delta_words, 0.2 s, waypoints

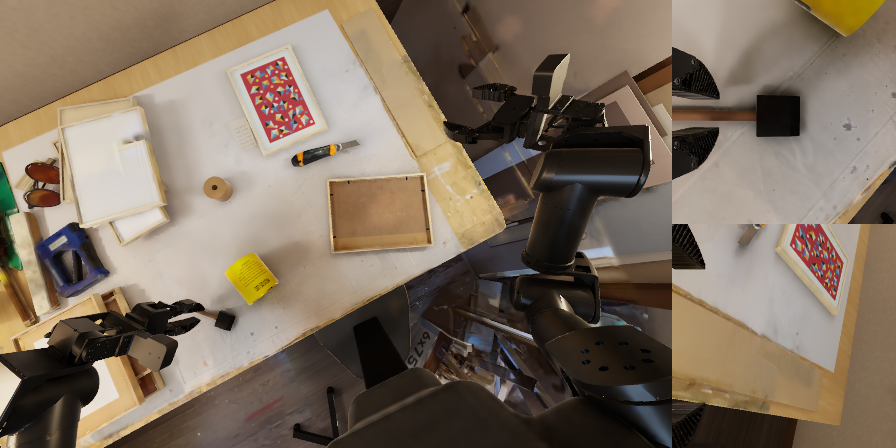R 291 555 349, -61 57 55, 66 -1 75, 105. L -376 665 -168, 25 97 -8, -31 0 -95, 25. Camera 701, 0 99 11, 100 0 0

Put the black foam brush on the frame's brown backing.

L down 10 ccw 1 close 1
